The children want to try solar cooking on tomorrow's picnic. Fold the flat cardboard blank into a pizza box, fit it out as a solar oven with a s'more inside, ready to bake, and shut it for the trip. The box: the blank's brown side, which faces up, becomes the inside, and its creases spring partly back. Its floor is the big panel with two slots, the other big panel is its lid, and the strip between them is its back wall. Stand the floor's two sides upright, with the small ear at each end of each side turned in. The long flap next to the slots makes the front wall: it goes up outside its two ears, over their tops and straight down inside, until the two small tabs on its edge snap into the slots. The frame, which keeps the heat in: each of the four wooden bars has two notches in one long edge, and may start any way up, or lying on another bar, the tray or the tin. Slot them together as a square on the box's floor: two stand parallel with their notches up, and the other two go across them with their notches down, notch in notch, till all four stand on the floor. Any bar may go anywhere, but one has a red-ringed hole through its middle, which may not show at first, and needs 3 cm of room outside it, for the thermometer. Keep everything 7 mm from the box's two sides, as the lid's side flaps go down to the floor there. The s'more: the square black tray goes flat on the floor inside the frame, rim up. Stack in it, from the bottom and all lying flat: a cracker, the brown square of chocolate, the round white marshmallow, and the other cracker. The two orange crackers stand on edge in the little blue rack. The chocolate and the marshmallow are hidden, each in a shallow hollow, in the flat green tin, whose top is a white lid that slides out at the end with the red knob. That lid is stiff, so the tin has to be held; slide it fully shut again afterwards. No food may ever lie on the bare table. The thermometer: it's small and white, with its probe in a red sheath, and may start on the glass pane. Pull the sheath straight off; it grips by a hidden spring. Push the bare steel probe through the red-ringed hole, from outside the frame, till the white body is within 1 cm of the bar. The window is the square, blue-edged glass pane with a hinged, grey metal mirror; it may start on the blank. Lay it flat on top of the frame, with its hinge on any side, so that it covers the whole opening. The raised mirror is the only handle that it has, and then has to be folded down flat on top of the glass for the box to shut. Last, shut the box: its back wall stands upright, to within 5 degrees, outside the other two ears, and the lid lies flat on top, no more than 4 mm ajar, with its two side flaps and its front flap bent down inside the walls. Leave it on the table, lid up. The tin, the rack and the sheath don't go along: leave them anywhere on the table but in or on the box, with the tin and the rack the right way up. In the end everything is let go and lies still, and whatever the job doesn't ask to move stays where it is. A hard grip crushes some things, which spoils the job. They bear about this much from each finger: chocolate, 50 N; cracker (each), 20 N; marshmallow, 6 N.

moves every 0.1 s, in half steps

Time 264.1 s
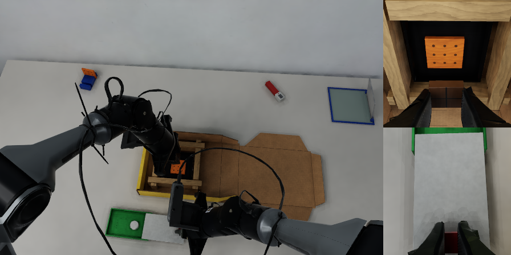C563 R490699285448586505512501599010 L487688325534594497507500600023

L504502504
hold
hold
hold
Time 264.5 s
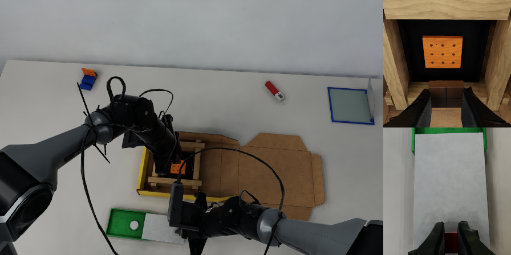C563 R490699285448586505512501599010 L487688325534594497507500600023

hold
L502520498
L504536496
L504544496
L504536496
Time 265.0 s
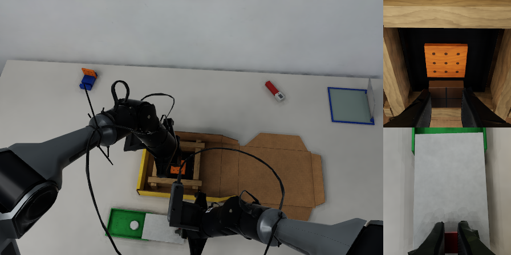C563 R490699285448586505512501599010 L487692324533594496507501600023

L502530496
L502526498
L502528498
L502526496
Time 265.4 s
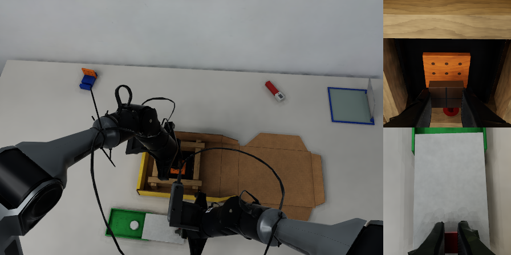C563 R490699285448586505512501599010 L488697324533594496507501600023

L502522496
L500520498
L500522498
L500522498
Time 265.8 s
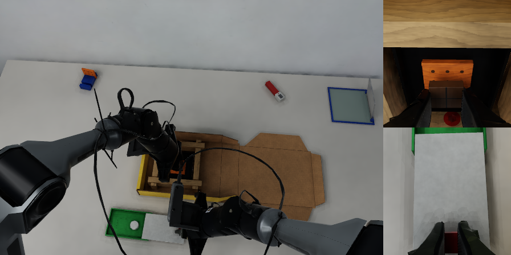C563 R490699285448586505512501599010 L488699324533594496507501600023

L498518498
L498510498
L498506498
L498506498
L498506498
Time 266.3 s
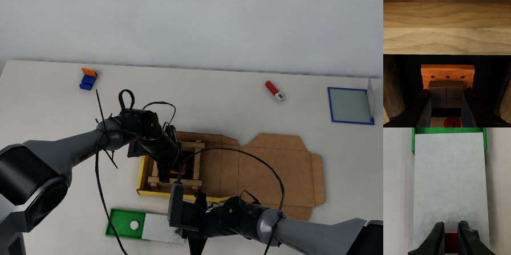C563 R490699285448586505512501599010 L488700324533594496507501600023

L498506498
L498504498
hold
hold
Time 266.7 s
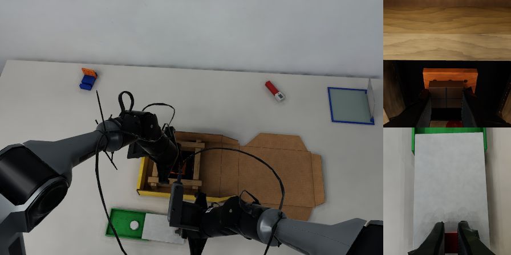C563 R490699285448586505512501599010 L488701323533594496507501600023

hold
hold
L500500500500500500514
L500500500500500500512
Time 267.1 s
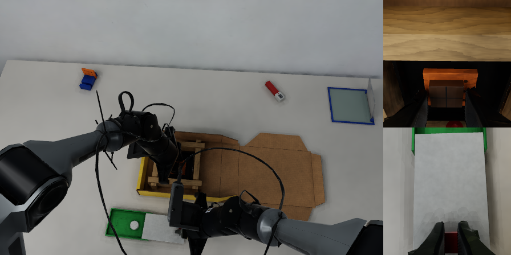C563 R490699285449586505512501599010 L488701323533594496507501600032

L500500500500500500506
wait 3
L490476501
L478452501
L446434502
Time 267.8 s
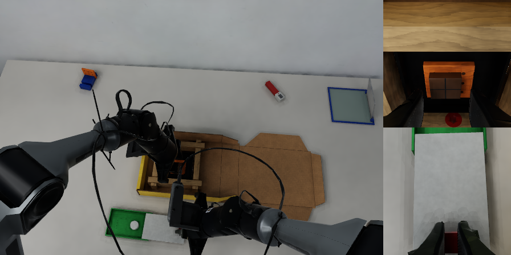C563 R490699285449586505512501599010 L487697324534594497507500600035

L416426500
L416444471
L432462444
L453476431
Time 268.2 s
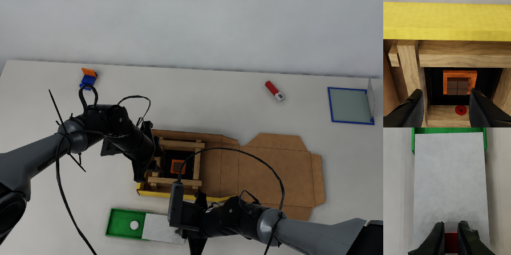C563 R490699285449586505512501599010 L476689321534594498506500600035

L461484426498504502508
L465488424500504500508
L469490424
L471494424500504500505
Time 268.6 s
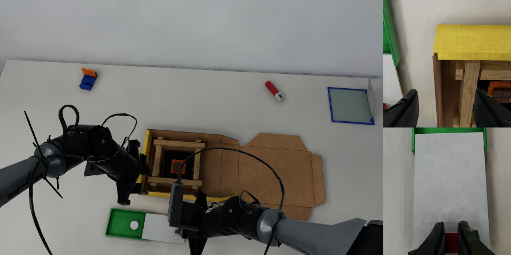C563 R490699285449586505512501599010 L469687308533594495508502600042

L471498428
L472500434
L481500453
L486500463
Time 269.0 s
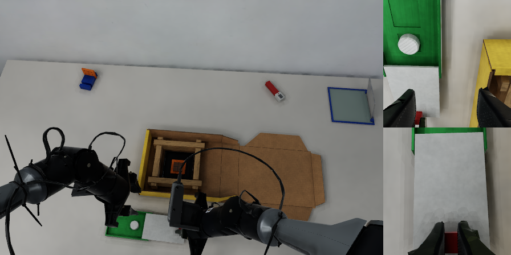C563 R490699285449586505512501599010 L463687296533594495509502600047

L486502469
L486502469
L488502473
L491500479
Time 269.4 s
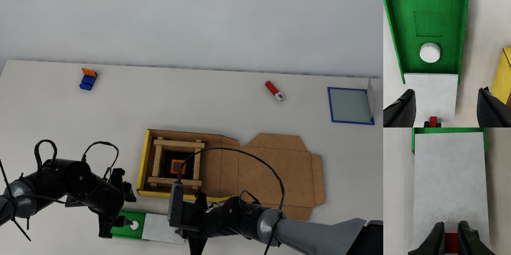C563 R490699285449586505512501599010 L461688291533594495509502600047

L493500482
L493500484
L495500484
L495500484
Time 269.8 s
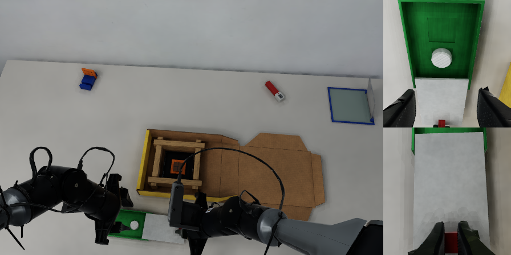C563 R490699285449586505512501599010 L459689288533594495509502600047

L495498486
L497498492
L500498496
hold
